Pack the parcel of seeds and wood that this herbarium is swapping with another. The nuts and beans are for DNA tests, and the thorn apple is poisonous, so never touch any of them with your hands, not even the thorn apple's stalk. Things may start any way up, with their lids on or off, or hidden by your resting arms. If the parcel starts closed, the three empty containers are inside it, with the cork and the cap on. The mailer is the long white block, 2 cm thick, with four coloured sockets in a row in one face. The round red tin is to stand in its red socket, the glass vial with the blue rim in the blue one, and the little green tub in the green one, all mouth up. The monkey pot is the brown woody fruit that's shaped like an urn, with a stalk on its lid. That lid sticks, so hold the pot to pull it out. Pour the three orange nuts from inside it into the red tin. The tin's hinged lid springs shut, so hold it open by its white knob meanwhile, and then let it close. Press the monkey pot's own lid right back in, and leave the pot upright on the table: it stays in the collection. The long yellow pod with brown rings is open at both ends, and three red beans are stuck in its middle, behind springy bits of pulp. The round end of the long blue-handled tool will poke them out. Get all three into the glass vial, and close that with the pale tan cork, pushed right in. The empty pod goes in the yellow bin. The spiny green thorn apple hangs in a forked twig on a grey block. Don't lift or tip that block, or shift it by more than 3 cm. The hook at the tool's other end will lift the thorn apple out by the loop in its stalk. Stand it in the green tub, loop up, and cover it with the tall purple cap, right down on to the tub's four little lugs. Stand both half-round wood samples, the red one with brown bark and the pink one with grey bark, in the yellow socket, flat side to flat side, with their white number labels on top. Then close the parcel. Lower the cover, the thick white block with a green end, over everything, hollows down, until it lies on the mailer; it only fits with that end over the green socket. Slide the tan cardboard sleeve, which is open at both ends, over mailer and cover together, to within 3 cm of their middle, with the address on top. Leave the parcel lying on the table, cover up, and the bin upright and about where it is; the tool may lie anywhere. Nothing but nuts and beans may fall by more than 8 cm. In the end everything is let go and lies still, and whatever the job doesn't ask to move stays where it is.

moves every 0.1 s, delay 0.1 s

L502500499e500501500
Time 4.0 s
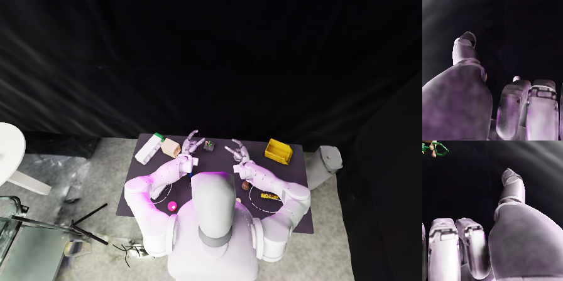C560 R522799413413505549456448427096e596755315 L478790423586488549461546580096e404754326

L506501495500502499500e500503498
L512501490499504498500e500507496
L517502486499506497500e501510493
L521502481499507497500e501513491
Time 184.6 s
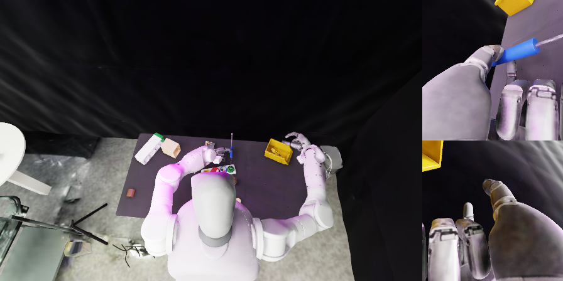C560 R607783414431562536441480422036e611752295 L526818414599505515493599511014e440752340

L501501503
L501501503
L501501503
L501501502
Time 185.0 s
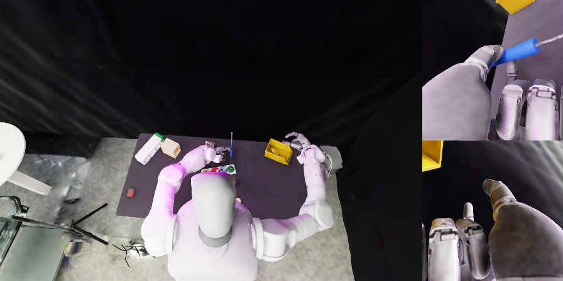C560 R607783414431562536441480422036e611752295 L526818415599505515493599511014e443752339

L501500502
L501500503
L501500503
L502500503
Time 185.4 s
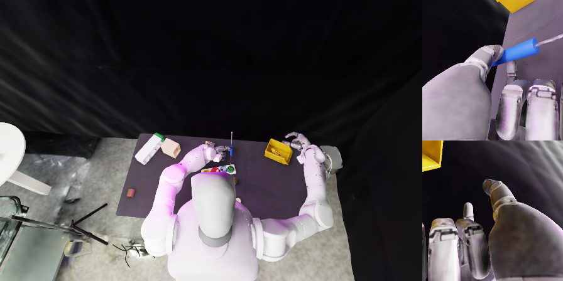C560 R607783414431562536441480422036e611752295 L526818417599505515493599511014e445752339

L502500503e509497501
L501500503
L501499504
hold
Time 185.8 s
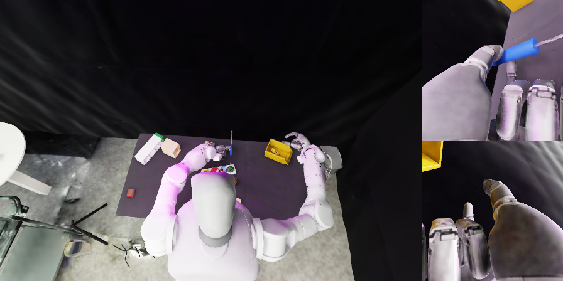C560 R607783414431562536441480422036e611752295 L527818418599505515493599511014e448752339

hold
hold
hold
R466525497499492500500e494511501
R390575480498476500500e481534500
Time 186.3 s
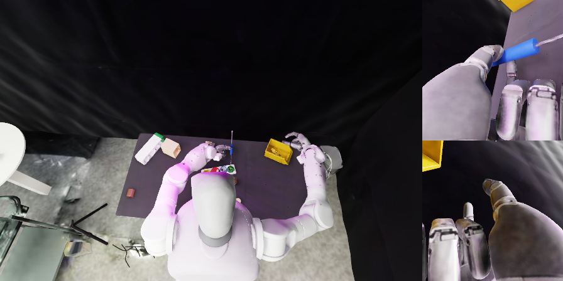C560 R604785413430562535443480421036e610754295 L527818418599505515493599511014e448752339

R411560481499481501500e485527499
R394560463500478505500e480531494
R390553456502477505500e479532492
R435532470499487504500e487519494
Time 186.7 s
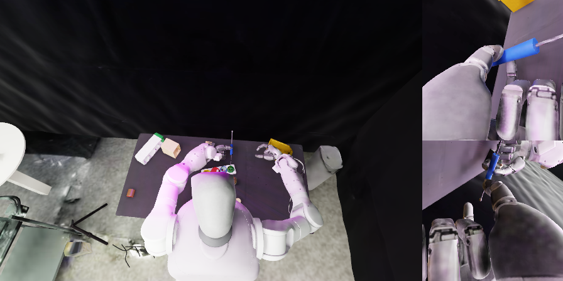C560 R560812400421560510472479406036e604765294 L527818418599505515493599511014e449752339

R490503496
hold
hold
hold
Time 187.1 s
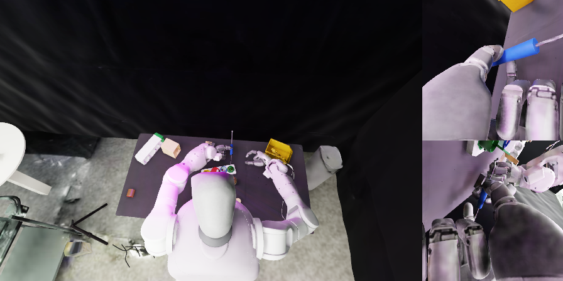C560 R551816396419559505479478405036e601769292 L527818418599505515493599511014e448751339

L500480507
L500459514
L498449513
L499449505
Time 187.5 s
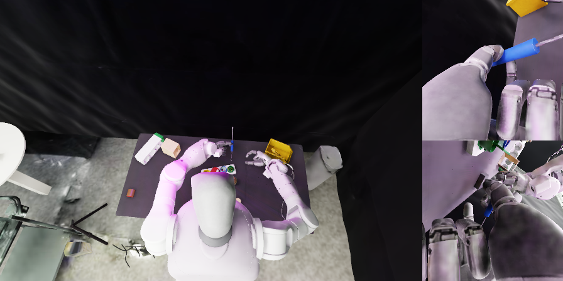C560 R551816396419559505479478405036e601769292 L528807421599505514493599510014e445746342

L498450503
L498449502
L498449502
L498449502e488463504
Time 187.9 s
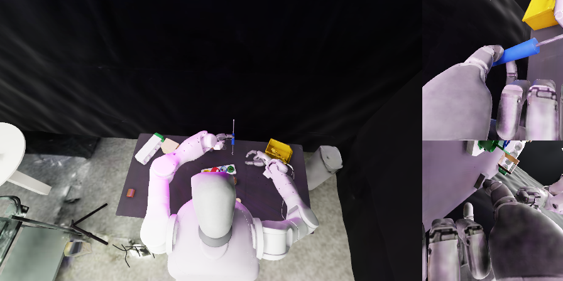C560 R551816396419559505478478405036e601769292 L527786422599505514493599510014e436734345

L499471501e495475502
L499490502
hold
hold
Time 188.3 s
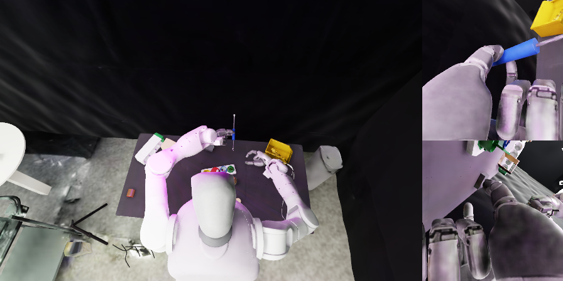C560 R551816396419559505478478405036e601769292 L527776422599505515493599510014e433726346

hold
L499501501e499501500
L497502501502500501490e498502500
L494504502503500502490e496502499
L490506504505500502490e494504499
L487508504506500503490e492505498
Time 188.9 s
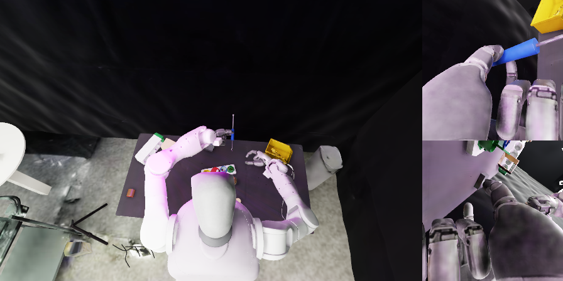C560 R551816396419559505478478405036e601769292 L525777423599507515491599514014e432727345

L484510505507501504490e490506498
L482511506509501504490e489508497
L480512505510501505490e487509497
L478512505511502506490e485509496
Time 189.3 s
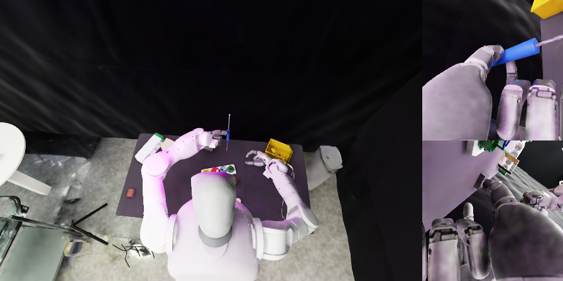C560 R551816396419559505478478405036e601769292 L518781424598511514485595526014e427729344

L476513505512502506490e484510495
L474514503513503506490e483510494
L472514502514503507490e482510493
L471514502515504508490e481511492
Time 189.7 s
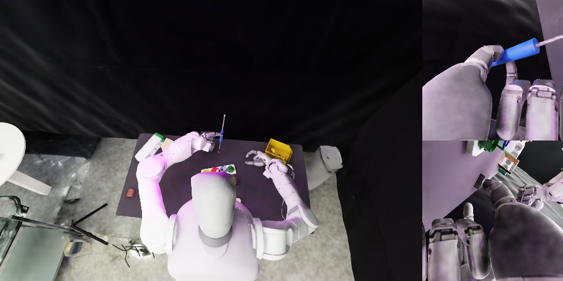C560 R551816396419559505478478405036e601769292 L506788426597520513476585547014e420734341

L471514500515505508490e481511491
L471513498515505508490e480511489
L471513496516506509490e480511488
L470513493516507510490e479510487
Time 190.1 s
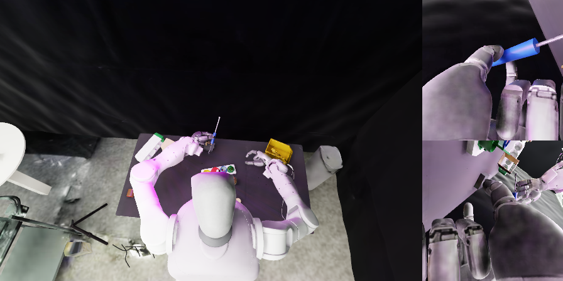C560 R551816396419559505478478405036e601769292 L494793425595530511471568568014e411738337

L470513491516508510490e479509486
L471513489516509510490e479508485
L472514486515509511490e479508484
L472514483515510512490e479507483
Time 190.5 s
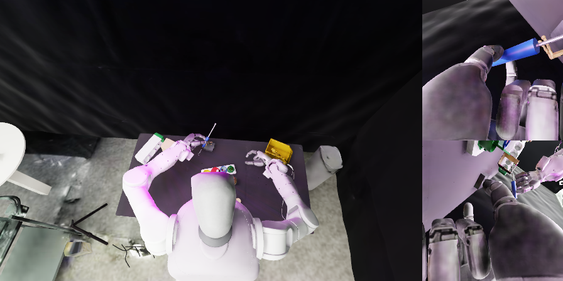C560 R551816396419559505478478405036e601769292 L484798421591541508471547583014e403742331

L472514481515511512490e479506482
L472514479514512512490e480505481
L473515477513513512490e481503481
L473516475513513513490e482502481
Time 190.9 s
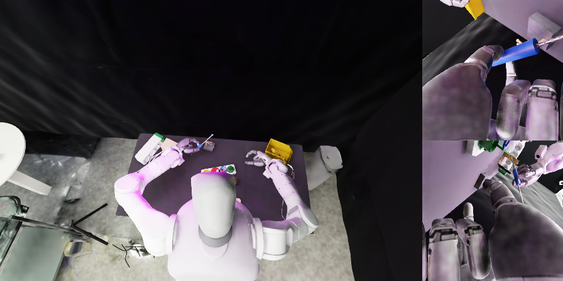C560 R551816396419559505478478405036e601769292 L472804412582557503481523595014e395744324

L473516473512513513490e482501480
L473516473510513513490e483500481
L473517472510514514490e485499481
L474517472509514514490e486498482
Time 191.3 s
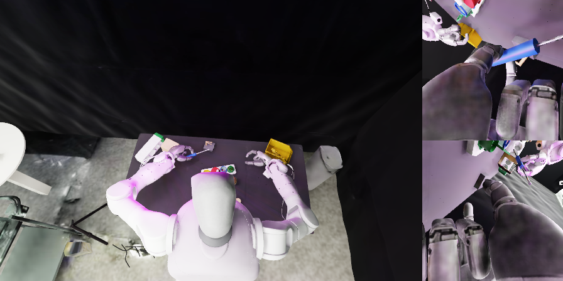C560 R551816396419559505478478405036e601769292 L461811401569572498499503600014e388744315

L474517472507514514490e487497482
L474516472506513513490e488496483
L474515472506513513490e488495483
L474515474505513513490e490495484
